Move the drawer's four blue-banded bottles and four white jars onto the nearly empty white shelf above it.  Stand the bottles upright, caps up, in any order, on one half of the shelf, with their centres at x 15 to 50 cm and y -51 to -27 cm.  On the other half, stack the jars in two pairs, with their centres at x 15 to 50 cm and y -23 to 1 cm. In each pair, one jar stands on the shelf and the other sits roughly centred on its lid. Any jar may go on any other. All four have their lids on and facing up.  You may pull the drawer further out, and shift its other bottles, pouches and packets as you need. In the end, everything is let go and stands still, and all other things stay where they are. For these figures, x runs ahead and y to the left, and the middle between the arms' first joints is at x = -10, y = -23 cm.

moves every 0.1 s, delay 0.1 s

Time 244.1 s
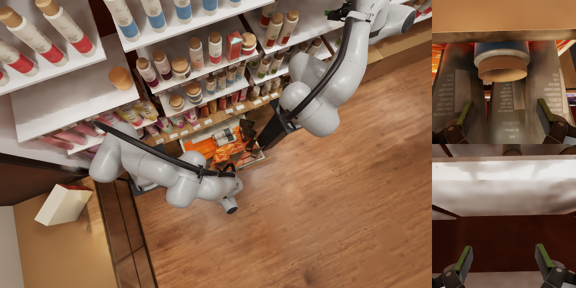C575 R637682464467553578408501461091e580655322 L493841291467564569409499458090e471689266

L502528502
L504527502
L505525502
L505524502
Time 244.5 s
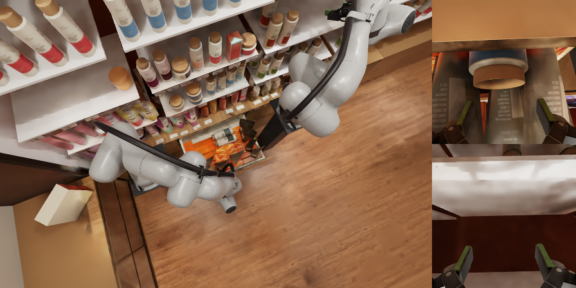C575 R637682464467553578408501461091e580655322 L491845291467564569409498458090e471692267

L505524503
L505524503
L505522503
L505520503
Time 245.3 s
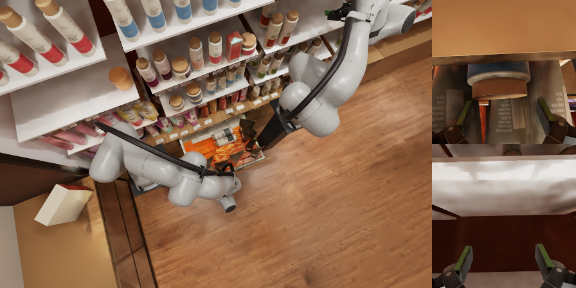C575 R637682464467553578408501461091e580655322 L491849292467564569409498458090e471697267

L505512501
L504509501
L503505501
L503500501501500499460
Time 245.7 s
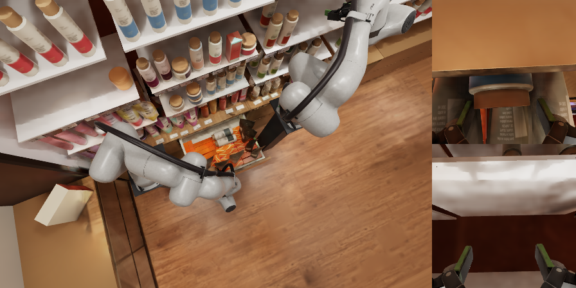C575 R637682464467553578408501461091e580655322 L492853292467564569409498458090e471700267

L502497501501500499460
L501495501501500499460
L499495501501500500460
L499495501501500500460
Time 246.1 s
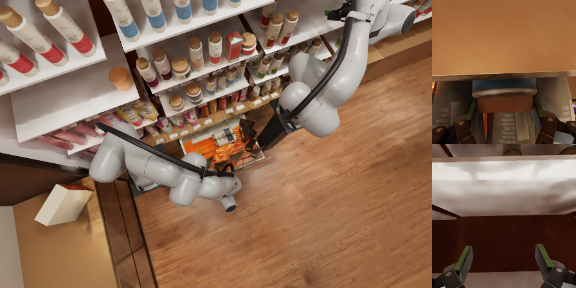C575 R637682464467553578408501461091e580655322 L493854292468564569409500458075e471701267

L499495501501500500460
L499495501
L498495501
L498495500
L498496500
L498496500
L499496500
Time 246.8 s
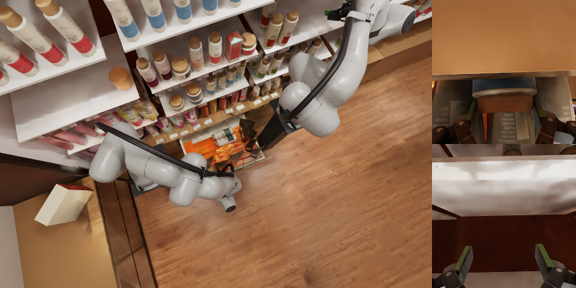C575 R637682464467553578408501461091e580655322 L493853292468564570409500458075e471701267

L499497500
L499497500
L499497500
L499497500
L500498500
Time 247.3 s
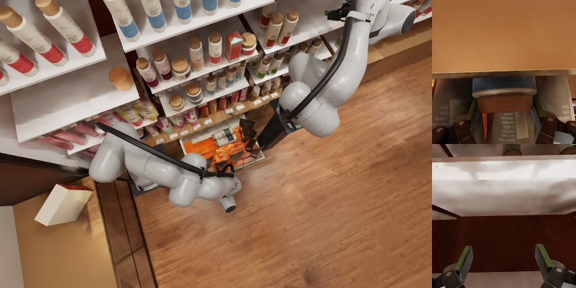C575 R637682464467553578408501461091e580655322 L492853292468564570409500458075e471701267

hold
hold
hold
hold
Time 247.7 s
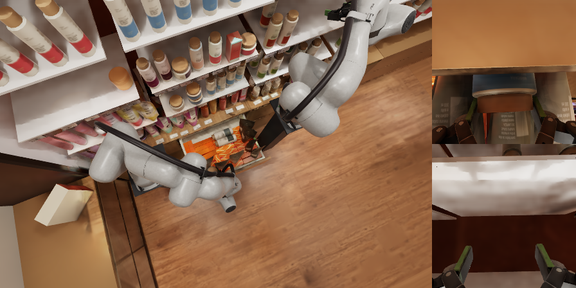C575 R637682464467553578408501461091e580655322 L492852292468564570409500458075e471700267

hold
L500497501
L500492502
L500488503
L500484504
L500482504
L500482505
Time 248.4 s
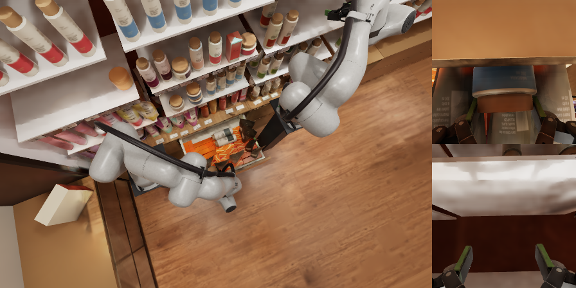C575 R637682464467553578408501461091e580655322 L493849293468563570409500458075e471697267

L500482505
L500483505
L500483504
L501484504
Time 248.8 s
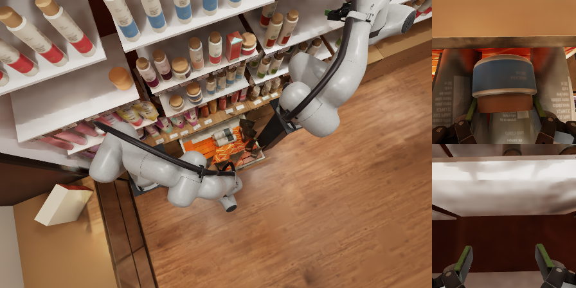C575 R637682464467553578408501461091e580655322 L493844294468563570409501458075e471692267

L502485500498501500490
L504486497
L506489492497502500490
L507492487497502500490
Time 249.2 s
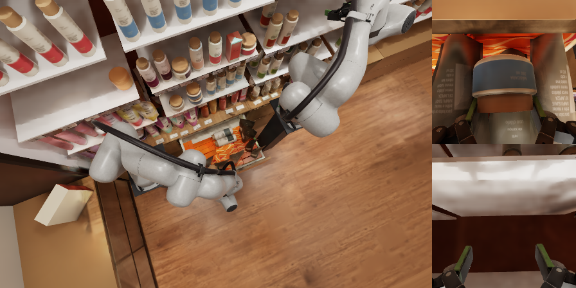C575 R637682464467553578408501461091e580655322 L493840294468564570410501457075e471688267

L508495483497503500490
L508497480497503501490
L508497480497503501490
L510496481497504501490
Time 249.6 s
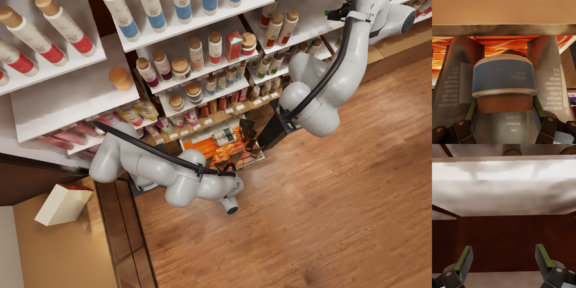C575 R637682464467553578408501461091e580655322 L494838290469565569409501458075e471686267

L511491483497504500490
L512485486498504500490
L511469493498505499490
L509453501498505499490
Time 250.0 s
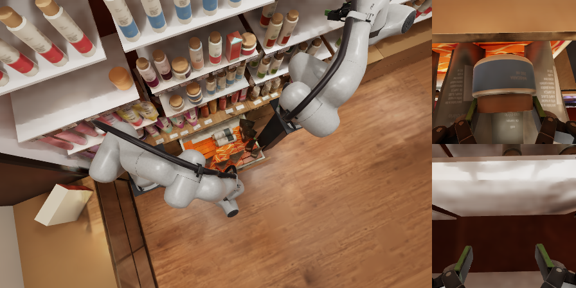C575 R637682464467553578408501461091e580655322 L496836286470567568409501459075e470683267

L508435507497504498490
L507423510497503497490
L506416513496502497490
L504414514496501498490
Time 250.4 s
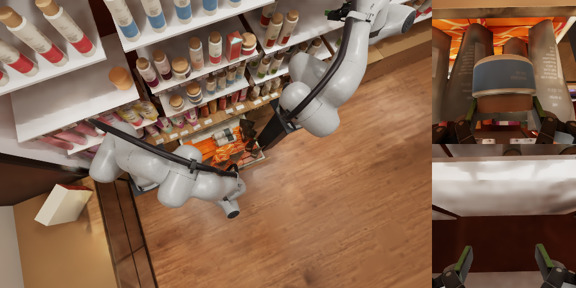C575 R637682464467553578408501461091e580655322 L499821287474568568408504462075e467669269

L498416518497502499490
L493418521498502500490
L486424527499503502490
L481429532499503502490
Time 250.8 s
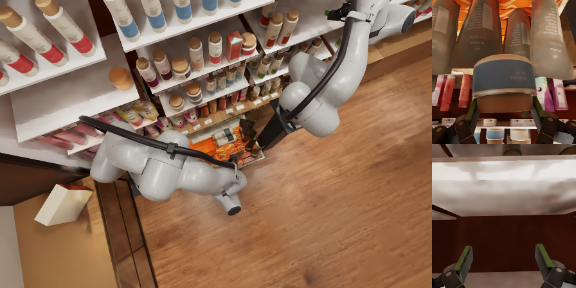C575 R637682464467553578408501461091e580655322 L498797293475570567408505461075e459648275

L476436539500504503490
L473440544500504503490
L472444549500504503490
L472446551500504503490
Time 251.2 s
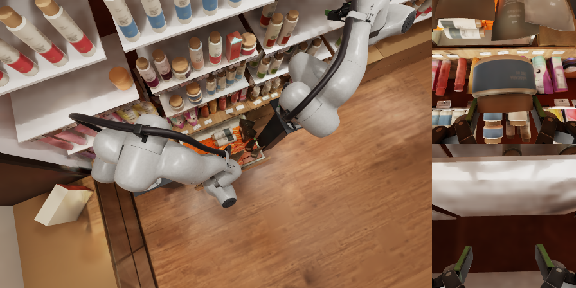C575 R637682464467553578408501461091e580655322 L489779305473568569408503461075e446633282

L474447554500504502490
L475448556501504502490
L480453550501504501490
L484459545500504501490
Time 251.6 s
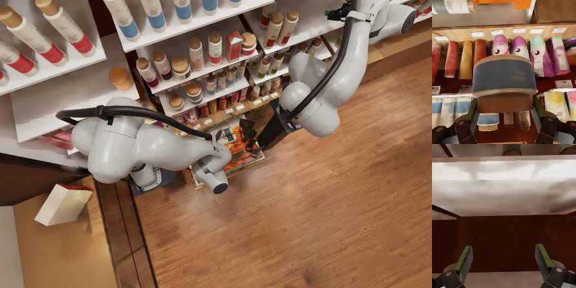C575 R637682464467553578408501461091e580655322 L478766321471565570408500462075e433623289

L488463540500504500490
L497471529500504500490
L498473530500503500490
L499472532500504500490
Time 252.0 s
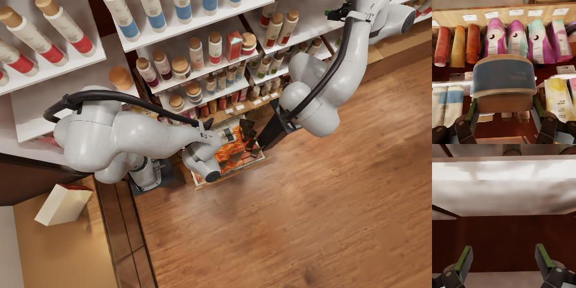C575 R637682464467553578408501461091e580655322 L470758332470565570407499462075e421617293

L497470538501504500490
L500473532500503500490
L499472534
L498471537500503499490
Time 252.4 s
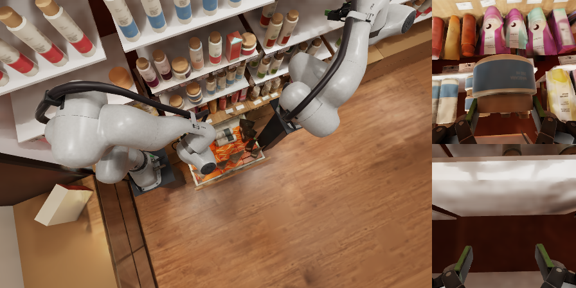C575 R637682464467553578408501461091e580655322 L465754340470564571407498462075e413615295

L496469542501504499490
L499473535501503499490
L498473536500503499490
L498472538500504499490
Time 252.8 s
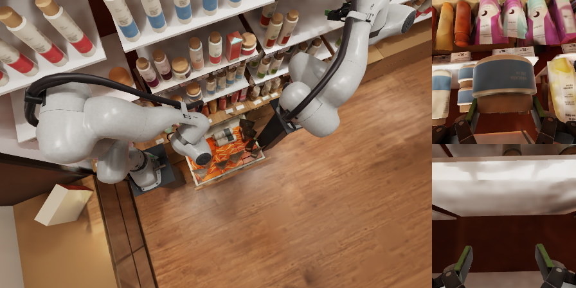C575 R637682464467553578408501461091e580655322 L459749349469563571408497462075e405614297

L496470543501504499490
L500473536500503499490
L498476538500503498490
L497477541500504498490
